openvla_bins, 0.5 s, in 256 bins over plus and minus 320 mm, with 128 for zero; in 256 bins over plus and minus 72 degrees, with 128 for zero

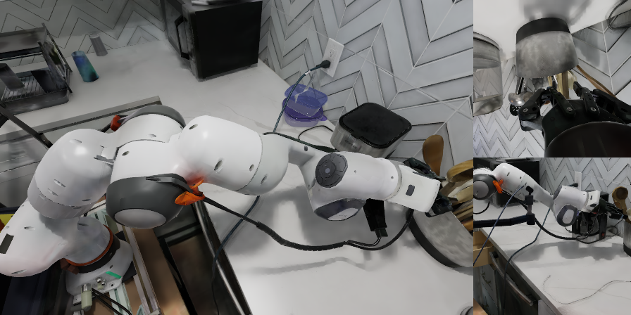R 499 79 539, 93 15 32, -3 -86 51, 45. Camera 651, 0 -65 -76

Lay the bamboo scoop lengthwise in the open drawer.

128 128 128 128 128 128 2
